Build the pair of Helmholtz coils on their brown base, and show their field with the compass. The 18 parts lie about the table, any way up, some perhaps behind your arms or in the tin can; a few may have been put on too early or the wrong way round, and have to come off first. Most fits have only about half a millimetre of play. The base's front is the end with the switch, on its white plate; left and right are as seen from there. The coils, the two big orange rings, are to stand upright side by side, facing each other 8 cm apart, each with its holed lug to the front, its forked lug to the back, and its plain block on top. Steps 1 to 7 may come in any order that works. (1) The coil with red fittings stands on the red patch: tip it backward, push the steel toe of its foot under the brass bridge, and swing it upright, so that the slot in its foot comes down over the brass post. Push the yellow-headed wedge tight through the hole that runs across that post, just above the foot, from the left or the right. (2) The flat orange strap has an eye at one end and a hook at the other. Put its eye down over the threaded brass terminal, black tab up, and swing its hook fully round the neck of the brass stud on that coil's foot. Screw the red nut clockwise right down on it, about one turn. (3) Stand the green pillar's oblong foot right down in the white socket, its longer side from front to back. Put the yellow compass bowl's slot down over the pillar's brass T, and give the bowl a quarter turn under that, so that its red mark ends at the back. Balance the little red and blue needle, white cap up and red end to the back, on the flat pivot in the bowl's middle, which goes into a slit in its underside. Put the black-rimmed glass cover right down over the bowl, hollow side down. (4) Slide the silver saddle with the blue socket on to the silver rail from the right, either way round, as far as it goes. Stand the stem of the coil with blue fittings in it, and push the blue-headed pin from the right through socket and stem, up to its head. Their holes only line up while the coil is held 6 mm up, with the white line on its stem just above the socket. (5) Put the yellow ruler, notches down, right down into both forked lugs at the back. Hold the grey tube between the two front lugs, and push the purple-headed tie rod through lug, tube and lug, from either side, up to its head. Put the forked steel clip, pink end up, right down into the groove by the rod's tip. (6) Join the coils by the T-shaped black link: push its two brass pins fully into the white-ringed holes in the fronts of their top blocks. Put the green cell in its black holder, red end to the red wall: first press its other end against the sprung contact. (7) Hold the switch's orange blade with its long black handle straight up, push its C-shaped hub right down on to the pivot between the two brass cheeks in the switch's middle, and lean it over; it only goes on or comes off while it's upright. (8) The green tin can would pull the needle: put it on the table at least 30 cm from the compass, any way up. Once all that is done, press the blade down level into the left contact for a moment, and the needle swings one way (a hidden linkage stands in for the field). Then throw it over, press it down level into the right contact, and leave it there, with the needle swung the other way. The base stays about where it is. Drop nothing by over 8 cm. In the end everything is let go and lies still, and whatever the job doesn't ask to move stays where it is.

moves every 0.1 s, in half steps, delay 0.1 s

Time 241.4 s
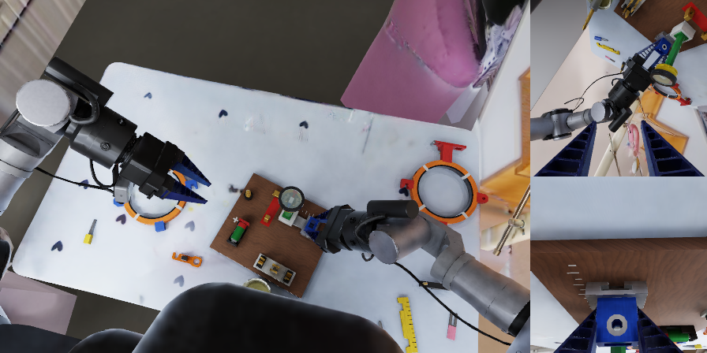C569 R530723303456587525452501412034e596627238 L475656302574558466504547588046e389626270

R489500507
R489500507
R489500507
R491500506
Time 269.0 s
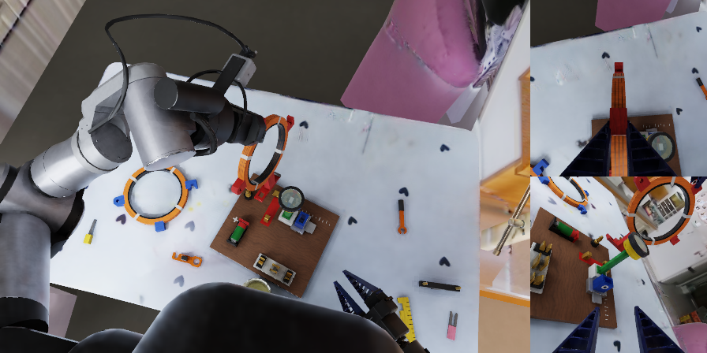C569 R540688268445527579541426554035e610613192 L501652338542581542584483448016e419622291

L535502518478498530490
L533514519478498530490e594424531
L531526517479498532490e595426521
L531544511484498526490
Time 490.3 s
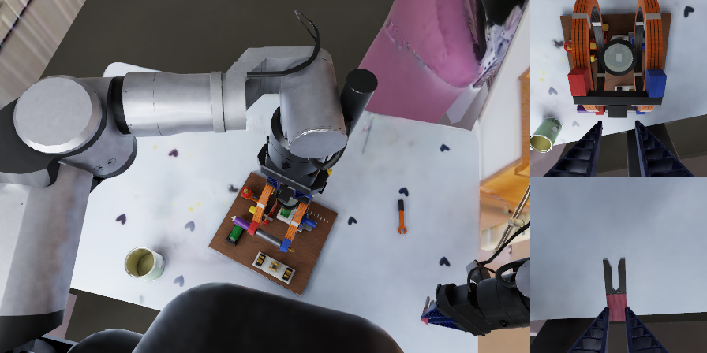C569 R590711247461592491574526438017e613602211 L512660304498600498588501453034e452586297

R466482522494514516490
R468480520494514516490
R452474524491520525490
R466482520496514517490
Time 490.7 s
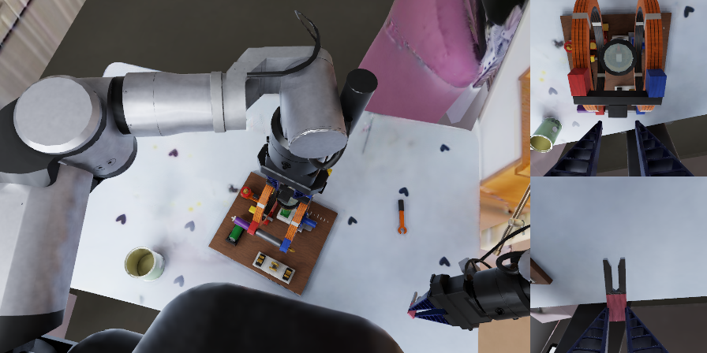C569 R580706252446584492561533428017e612605213 L512660304498600498588501453034e452586297

R467482518494514516490
R450474522489520523490
R465482519494514518490
R467484516494516518490
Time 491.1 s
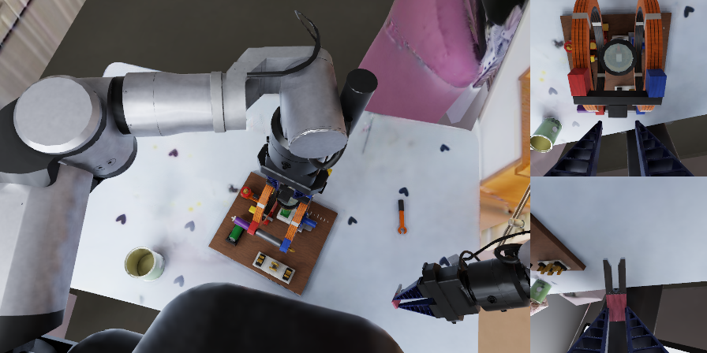C569 R572702256435576494549536421017e611609215 L512660304498600498588501453034e452586297

R452476522489522523490
R464484515492514516490
R467482516494514518490e495524495
R450474522491520525490e494530491
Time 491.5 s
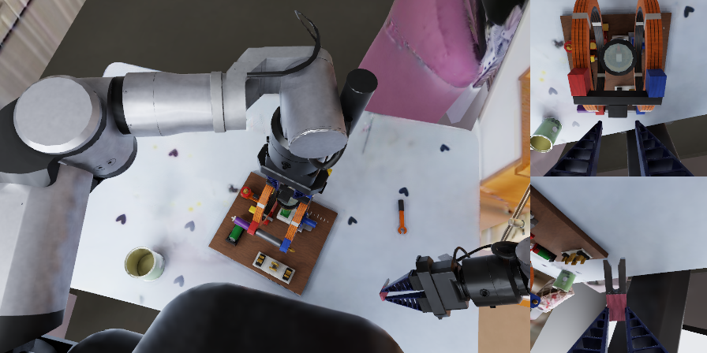C569 R564698260425566498534537413017e610613216 L512660304498600498588501453034e452586297

R462482515494514518490
R464482515492514516490
R450474524490520525490
R464484515494514518490
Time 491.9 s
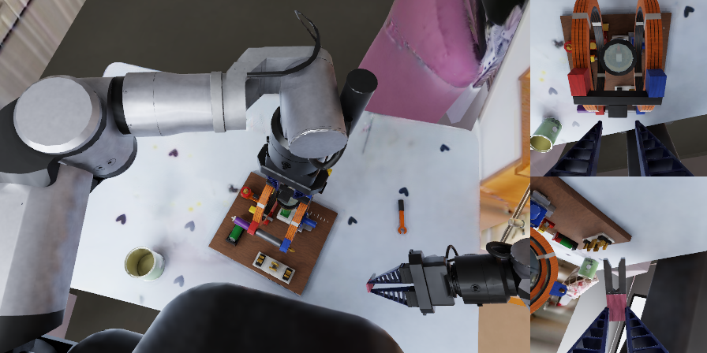C569 R554693265415552505517535408017e609617215 L512660304498600498588501453034e452586297

R466484514494514516490
R452474524489522523490
R462482515492514518490
R464484513494514518490
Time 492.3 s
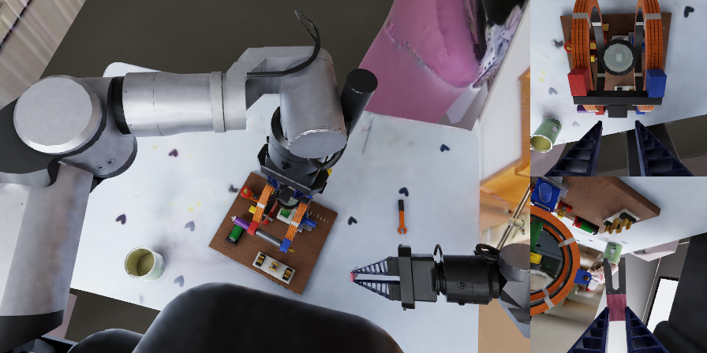C569 R546689268410542511503531405017e608621213 L512660304498600498588501453034e452586297

R450474524491520525490
R462482513492514518490
R462482515492514518490
R453474526490520525490
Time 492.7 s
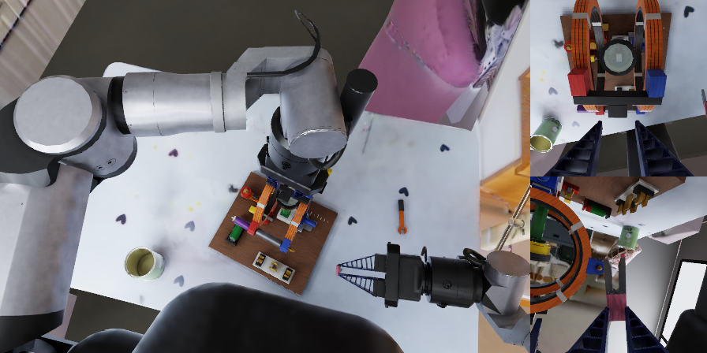C569 R538685273407530521487526404017e606625211 L512660304498600498588501453034e452586297

R462482511494514518490
R464482515494514516490e484532469
R454474523491520523490e477544464
R463478517494516520490
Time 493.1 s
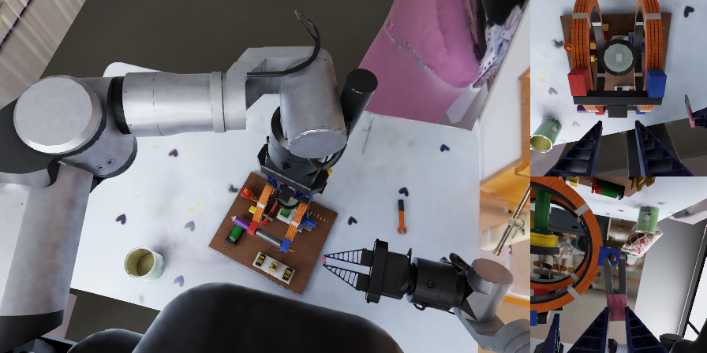C569 R528680277406517531472517405017e604630208 L512660304498600498588501453034e452586297

R472484513494512516490
R469482518494514516490
R466482512494512516490e475534471
R476488510495510512490e477532471
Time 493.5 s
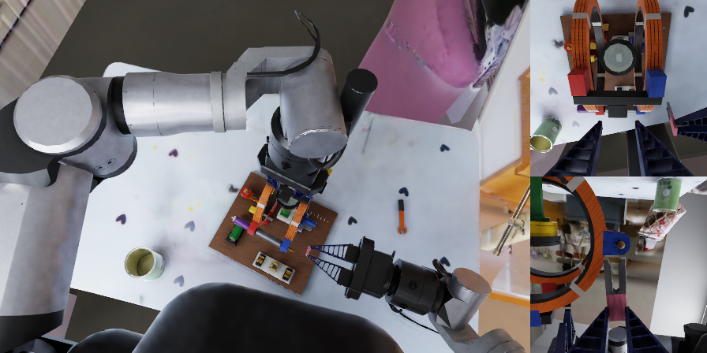C569 R521677280408508538463509407017e600636204 L512660304498600498588501453034e452586297

R484488512496510511490
R485490508498508509490
R487492505497506507490
R491494504497506507490
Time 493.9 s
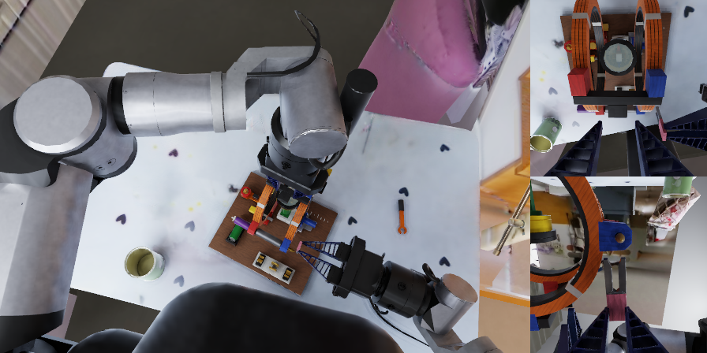C569 R518675282410503543458504410017e597640200 L512660304498600498588501453034e452586297

R491494506497504505490e484518483
R491496504497504505490e481518482
R494492508499506506490
R495496503499506504490
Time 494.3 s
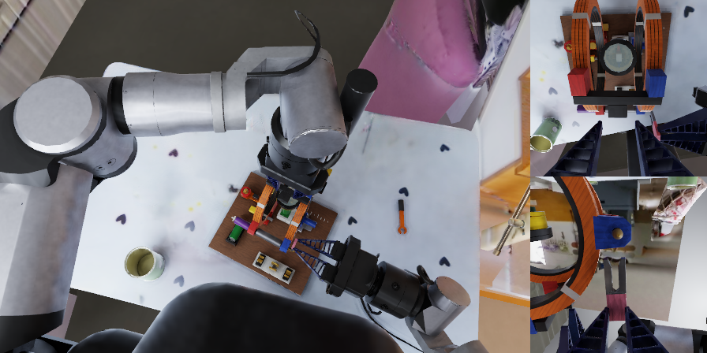C569 R516674283411501545455501411017e594643198 L512660304498600498588501453034e452586297

R497496503
hold
hold
hold
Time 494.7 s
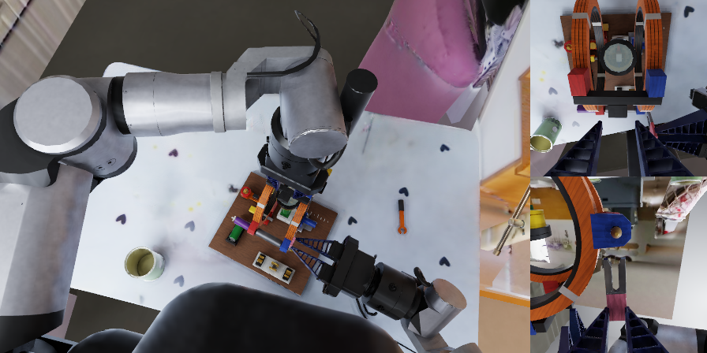C569 R515674283412500547453500412017e593644197 L512660304498600498588501453034e452586297

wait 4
R501506498498500500490
R501510498496500501490
R499512496
R498512499
R498512499
R498514500
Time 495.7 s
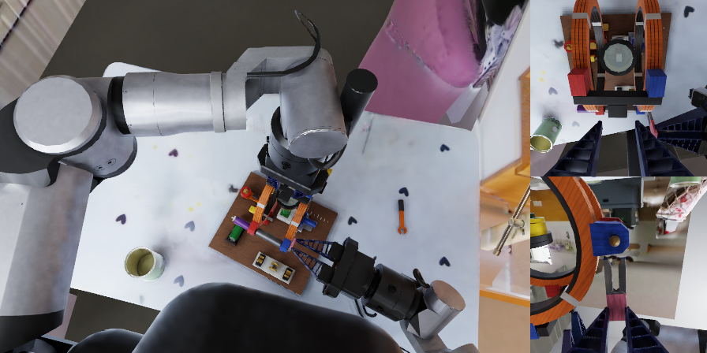C569 R515676283412500547453499412017e593644197 L512660304498600498588501453034e452586297

R496512501
R494512501
R494510501
R497510503
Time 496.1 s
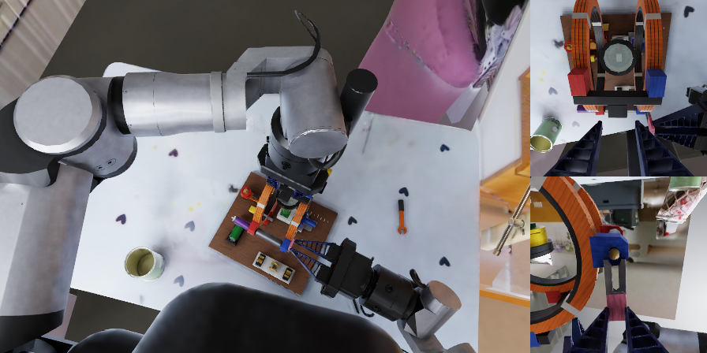C569 R515678283412500547453499412017e591646198 L512660304498600498588501453034e452586297

R499510502
R498510500
R498508499
R500506498
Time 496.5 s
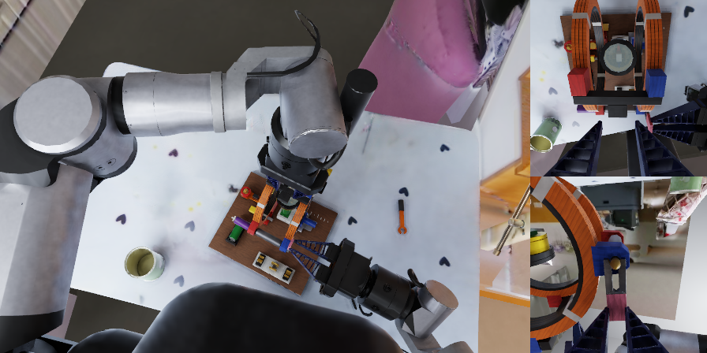C569 R515680283412500547453499412017e591646199 L512660304498600498588501453034e452586297

hold
R502502500
hold
R502502500
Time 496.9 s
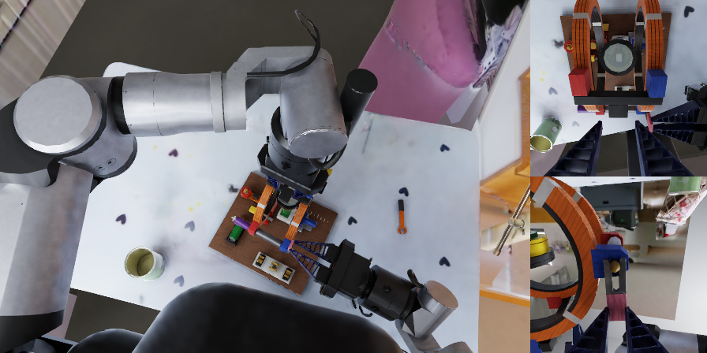C569 R515680283412500547453499412017e590647199 L512660304498600498588501453034e452586297

R504502499
R502504500
R502506500
R500510500
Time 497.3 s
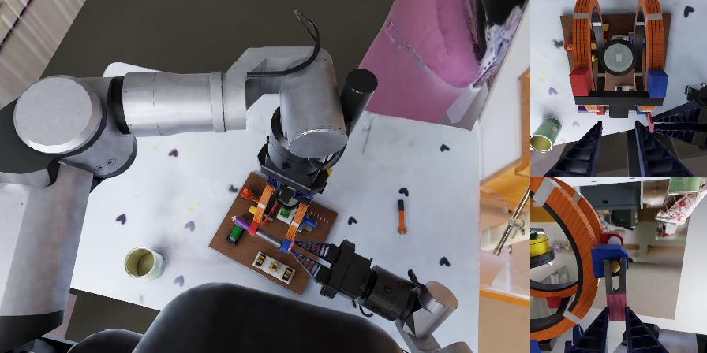C569 R515681283412500547453499412017e590647199 L512660304498600498588501453034e452586297

R499512502
R500514502
R500514500
R500516500
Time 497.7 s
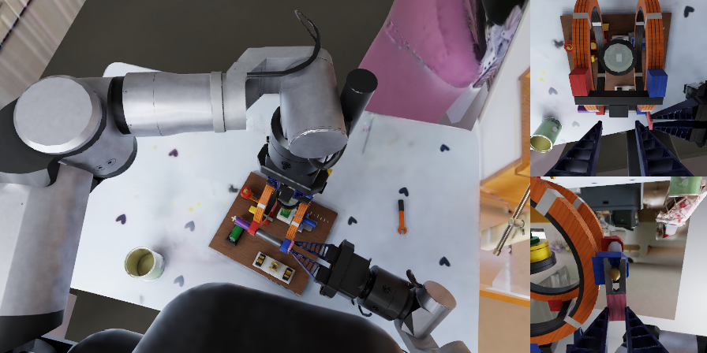C569 R515683283412500547453499412017e589648199 L512660304498600498588501453034e452586297

R500512500
R500510500
R500512500
R500514500
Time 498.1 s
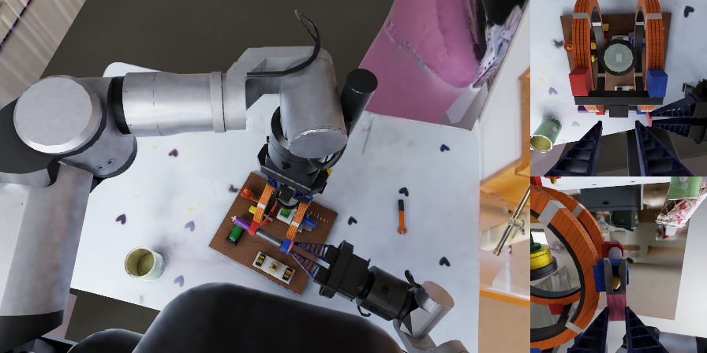C569 R515685283412500547453499412017e588649200 L512660304498600498588501453034e452586297

R500514500
R500512500
R500512500
R500514500
